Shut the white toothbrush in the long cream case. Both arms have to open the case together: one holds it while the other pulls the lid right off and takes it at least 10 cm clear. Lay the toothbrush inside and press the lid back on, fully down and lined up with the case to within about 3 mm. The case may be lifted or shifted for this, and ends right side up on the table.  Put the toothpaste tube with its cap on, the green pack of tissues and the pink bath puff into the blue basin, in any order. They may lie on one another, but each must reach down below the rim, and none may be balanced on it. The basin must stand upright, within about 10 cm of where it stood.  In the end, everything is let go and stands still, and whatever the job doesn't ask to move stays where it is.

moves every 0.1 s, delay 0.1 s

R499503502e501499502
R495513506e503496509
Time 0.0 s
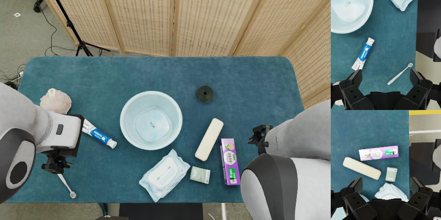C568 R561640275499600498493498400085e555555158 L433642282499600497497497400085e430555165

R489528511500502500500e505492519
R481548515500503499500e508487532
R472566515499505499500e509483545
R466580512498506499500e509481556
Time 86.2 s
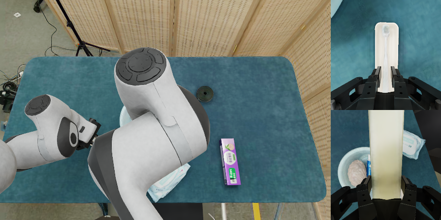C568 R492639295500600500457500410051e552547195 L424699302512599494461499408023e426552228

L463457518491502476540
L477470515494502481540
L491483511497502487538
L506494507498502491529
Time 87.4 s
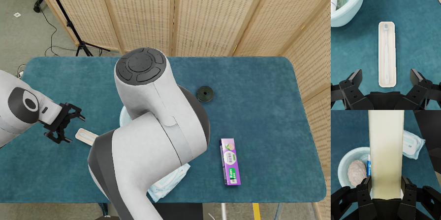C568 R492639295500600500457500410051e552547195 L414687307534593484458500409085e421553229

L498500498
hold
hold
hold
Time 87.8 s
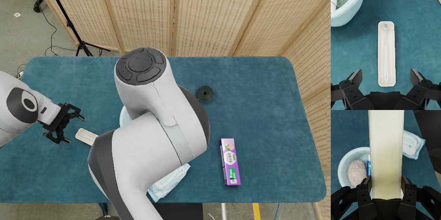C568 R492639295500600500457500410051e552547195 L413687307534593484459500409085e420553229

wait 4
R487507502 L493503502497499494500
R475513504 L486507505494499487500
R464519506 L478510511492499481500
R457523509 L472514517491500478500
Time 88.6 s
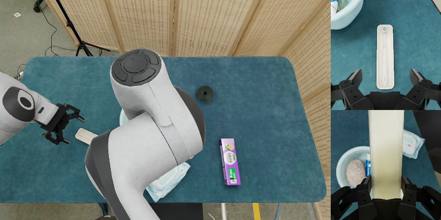C568 R489641294500600499457500410051e551547197 L413687306540590481459499409085e418554231

R455525511 L470518520490500477500
R455525512 L471520522490500477500
R455524513 L473521523489500477500
R455523513 L474522523489500477500
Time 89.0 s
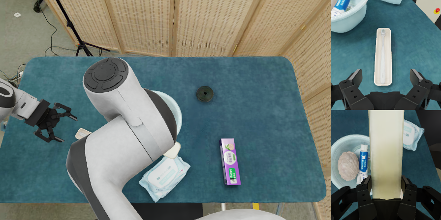C568 R477648295501600499457499410051e546548205 L405689308559576474459500409085e407563241

R455523513 L474525522489501477500
R455523513501499501490 L474528522490501477500
R455524513 L474532521490500477500
R455524513 L475535520489500477500
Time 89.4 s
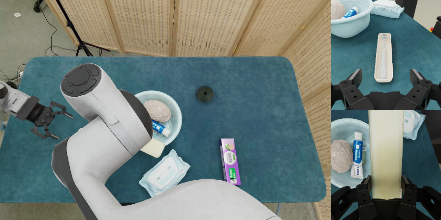C568 R465654297501600499458500409051e540551214 L399693311575557467459500409085e394579252

R455524513 L481529517492500484500
R455525513 L486522514495501491500
R454525513 L492513512498501496500
R454525513 L496503510
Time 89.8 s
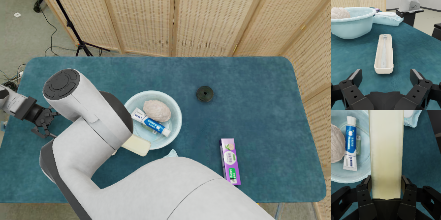C568 R452662299502600499458500409051e533556223 L394702314584541464460500408085e384597259

R454525513 L497499508
R453525513 L497500506
R453525513 L499502504
R453525513 L500505501
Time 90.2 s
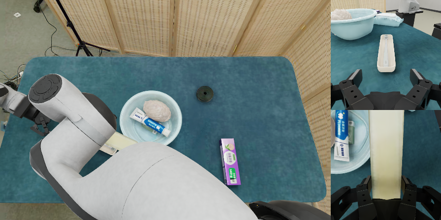C568 R442668300502600499459500409051e526561229 L393700316584541464459502409085e384599260

R455527513 L500506499
R458529513 L500504498
R463534512 L499502498
R467537512 L498500498
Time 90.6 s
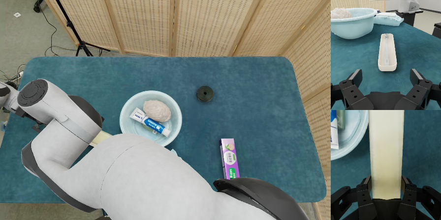C568 R431676302502600499459500409051e519569235 L394702316584540463459501409085e384600260

R470540512 L498498499
R472541512502500502490 L499498499
R479529511502500502490
R481527511502500502490
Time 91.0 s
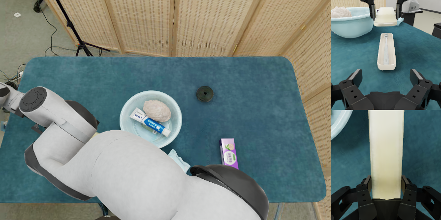C568 R424690303502600498459499409051e512578240 L393702316584540463459500409085e384600260

R482523510502500502490
R483522510502500502490
R485516509502500502490
R487515508502500502490
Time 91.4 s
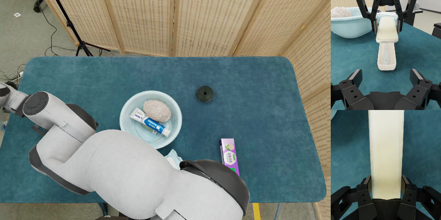C568 R421696303502600498459499409051e509583242 L394702316584540463459500409085e384600260

R489513508502500502490
R490512508502500502490
R491511508503500502490
R491510508503500502490
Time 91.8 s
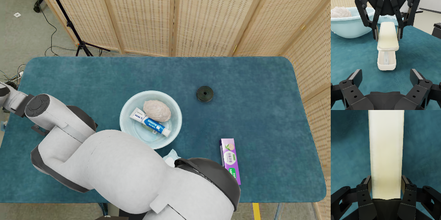C568 R419700304502600498459499409051e507586244 L393702316583541463459500409085e384600260

R492510507502500502490
R492510506502500502490
R492509507502500502490
R493506507502500502490
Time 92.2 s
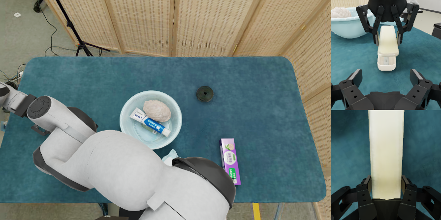C568 R418703304502600498459499409051e506588244 L393701316583541463459500409085e384600260

R493503507502500502490
R494500507502500502490
R494499506502500502490
R494499506502500502490
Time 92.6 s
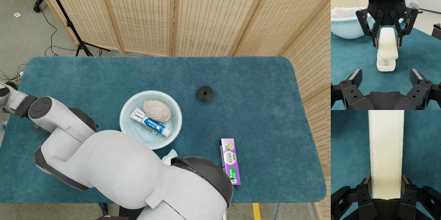C568 R418704304502600498459499409051e506589245 L394701316584540463459500409085e384600260

R495500505502500502490
R496500505
R497501503
R499501502
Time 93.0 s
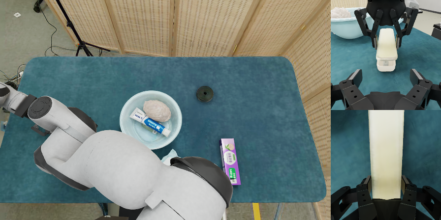C568 R417704305501600500459500409051e505589244 L394701316584540463459500409085e384600260

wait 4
R499501500
R498503501
R498506501
R498508502
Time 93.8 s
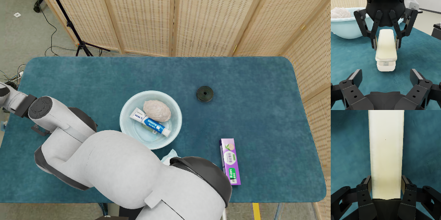C568 R416704306500600500459500409051e505590245 L394701316583540463459500409085e384600260

R499510502
R499511502
R499511501
R499511501
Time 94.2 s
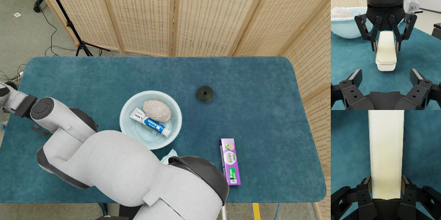C568 R416707306500600500459500409051e504592245 L394701316583541463459500409085e384600260

R499511501
R499514501
R499517501
R499520500
R500523500
R500526500
R500528500
R499531500
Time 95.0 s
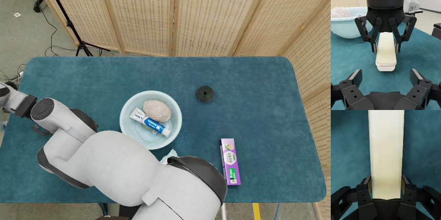C568 R416708306500600500459500409051e504592245 L394701316583541463459500409085e384600260

R499531500
R500500500
hold
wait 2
R500501500500500500522
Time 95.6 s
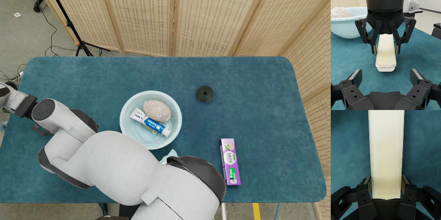C568 R416709306500600500459500409051e504593245 L394701316583541463459500409085e384600260

R500501500500500500522
R500501500500500500522
R500500500500500500515
R502484500500500500507
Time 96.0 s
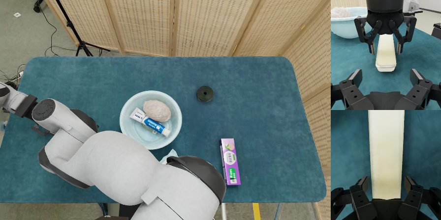C568 R416709306500600500459500409069e504593245 L394701316583541463459500409085e384600260

R504467500
R511453501
R519444499
R530441497
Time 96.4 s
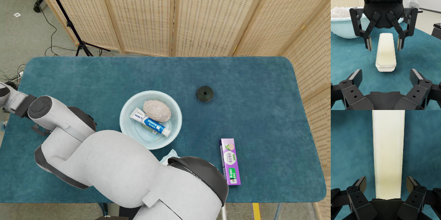C568 R415703308499600502459502409072e505590244 L394701316583541463459500409085e384600260

R538443495497500499500
R534460491496499499500
R527476487496498499500
R519490484496498499500
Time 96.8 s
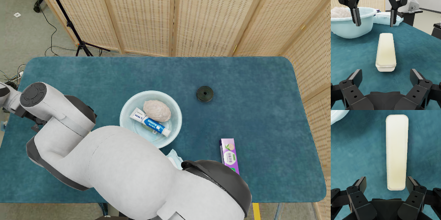C568 R421688312499600504457503410072e510582242 L394701316583541463459500409085e384600260

R513497483495498499500
R510499484495498499500
R508497486496498500500
R507495489497498500500
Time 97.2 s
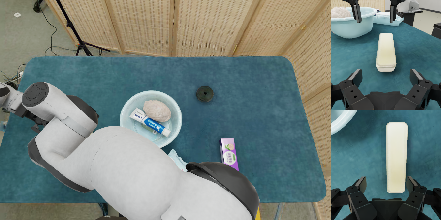C568 R423688310500600503458502409072e511579241 L394701316583541463459500409085e384600260

R506494493
R504495496
R502498499
hold
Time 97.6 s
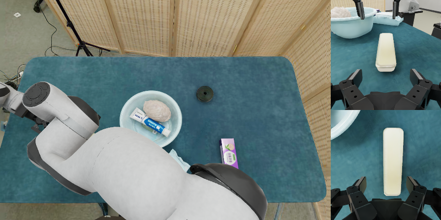C568 R425686307500600500459500409072e513577240 L394701316583541463459500409085e384600260

R499502501
R498502501
R498502501
R498502502
R498502502
R498502502
R498502502
R498502502
R498502502
R498501502
R498501502
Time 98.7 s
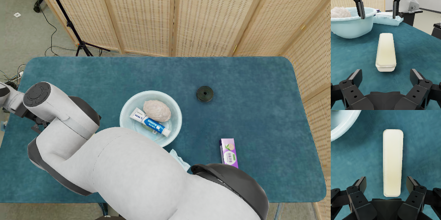C568 R425686307500600500459500409072e513577240 L394701316583541463459500409085e384600260

R498500502
R498500502
R498500502
R498500501
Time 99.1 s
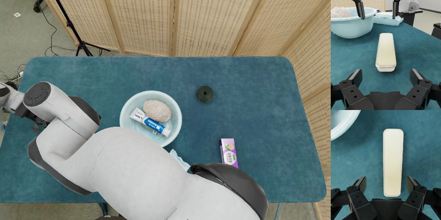C568 R425686307500600500459500409072e513577240 L394701316583541463459500409085e384600260

hold
hold
hold
hold
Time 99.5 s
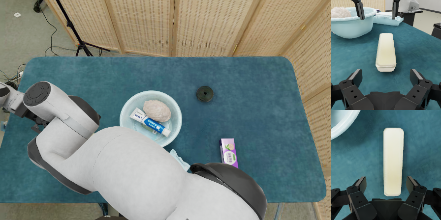C568 R425687308500600500459500409072e513578241 L394701316583541463459500409085e384600260

hold
hold
hold
hold
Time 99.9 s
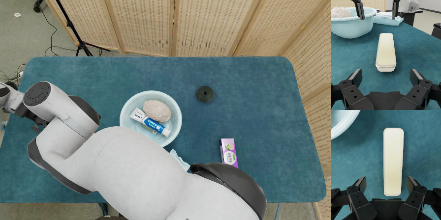C568 R425687307500600500459500409072e513578241 L394701316583541463459500409085e384600260

hold
hold
hold
hold
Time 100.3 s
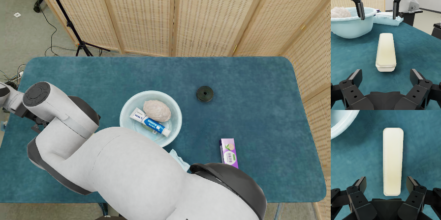C568 R424687307500600500460500409072e513578241 L394701316583541463459500409085e384600260

hold
hold
